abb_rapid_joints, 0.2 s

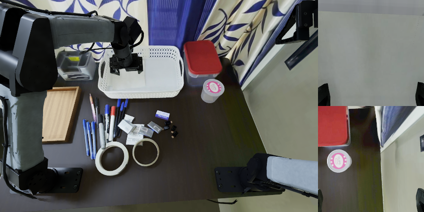R joints -13 77 97 -84 -6 -12, 270 -355 306, 46 1 -89, 1 -100 0, 98. L joints -28 133 103 -51 -7 -33, 439 103 10, 21 3 -98, 10 -100 -1, 88. Camera -18 -31 515, 48 -1 -88, 0 -100 0
T_ROB_R: MoveAbsJ [-13.3,76.5,97.4,-84.4,-6.4,-12.2], vmax, fine, tool0;
T_ROB_R: g_MoveTo 98.2;
T_ROB_L: MoveAbsJ [-27.9,132.8,103.4,-50.6,-7.3,-32.6], vmax, fine, tool0;
T_ROB_L: g_MoveTo 88.0;

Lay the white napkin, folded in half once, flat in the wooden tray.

T_ROB_L: MoveAbsJ [-27.0,132.7,100.1,-48.8,-6.5,-32.4], vmax, fine, tool0;
T_ROB_L: g_MoveTo 83.5;
